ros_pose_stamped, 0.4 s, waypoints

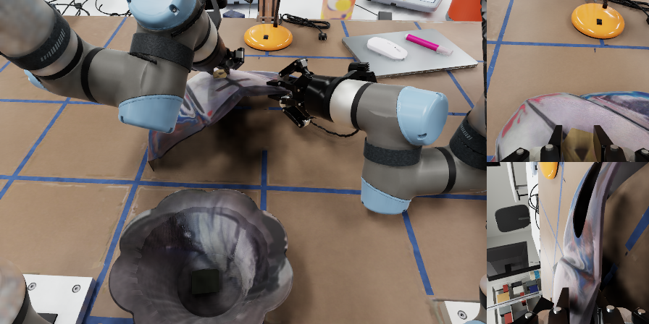R 506 -14 87, 67 66 -34, -33 -15 -93, 22. L 546 101 107, 69 -12 -72, -6 -99 10, 30. Camera -68 11 481, 68 5 -73, 6 -100 -1
right_pose: {position: {x: 0.5063, y: -0.0140, z: 0.0866}, orientation: {x: -0.735, y: 0.364, z: -0.188, w: 0.541}}
right_gripper: {position: 0.0218}
left_pose: {position: {x: 0.5457, y: 0.1015, z: 0.1068}, orientation: {x: 0.926, y: -0.010, z: 0.373, w: 0.059}}
left_gripper: {position: 0.0305}

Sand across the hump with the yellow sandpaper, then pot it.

right_pose: {position: {x: 0.5063, y: -0.0140, z: 0.0866}, orientation: {x: -0.735, y: 0.366, z: -0.188, w: 0.538}}
right_gripper: {position: 0.0003}
left_pose: {position: {x: 0.5350, y: 0.1140, z: 0.1029}, orientation: {x: 0.909, y: -0.005, z: 0.405, w: 0.100}}
left_gripper: {position: 0.0007}
